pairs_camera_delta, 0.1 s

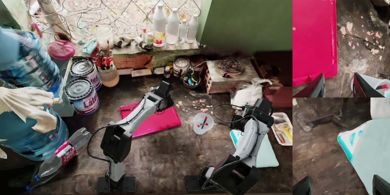R 480 148 830, 25 28 93, 90 27 -33, 69. L 121 38 942, 38 10 92, 83 -47 -29, 35. Camera 984, -3 -57 -82

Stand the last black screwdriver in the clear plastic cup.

R: position x=+0 y=+0 z=+0 rotation rx=-0.1 ry=-0.1 rz=+0.0 grip=+1 | L: position x=-34 y=+14 z=+22 rotation rx=-8.1 ry=-3.0 rz=-7.2 grip=+1
